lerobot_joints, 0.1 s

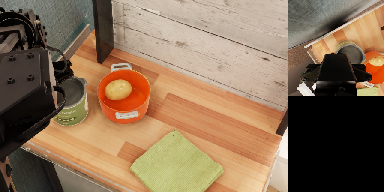R joints 40 13 22 0 53 -23, 245 195 60, 3 1 -100, 89 -45 3, 6. Camera -21 -115 595, 52 28 -81, 47 -88 0
{"j1.pos": 39.8, "j2.pos": 13.5, "j3.pos": 22.4, "j4.pos": -0.4, "j5.pos": 53.4, "j6.pos": -23.2, "grip.pos": 13}

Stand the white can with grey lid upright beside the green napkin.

{"j1.pos": 39.8, "j2.pos": 13.2, "j3.pos": 22.7, "j4.pos": -0.7, "j5.pos": 53.8, "j6.pos": -23.4, "grip.pos": 0}
